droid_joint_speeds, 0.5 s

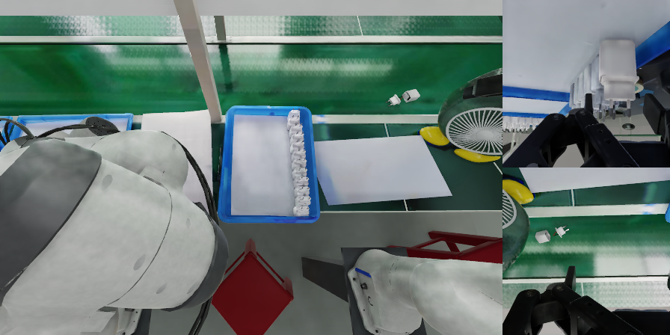R joints -5 -63 -7 -161 -3 127 -9, 347 -446 398, 48 0 -88, 2 100 2, 87. L joints -87 55 71 -166 -16 155 -106, 258 597 82, -25 75 -61, -94 -33 -2, 53. Camera 84 1 725, 34 -1 -94, -1 -100 0

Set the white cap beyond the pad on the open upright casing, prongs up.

[0.00, 0.00, 0.00, 0.00, 0.00, 0.00, 0.00, 0.00, -0.33, 0.02, 0.23, 0.04, 0.01, -0.30, 0.02, 0.40]
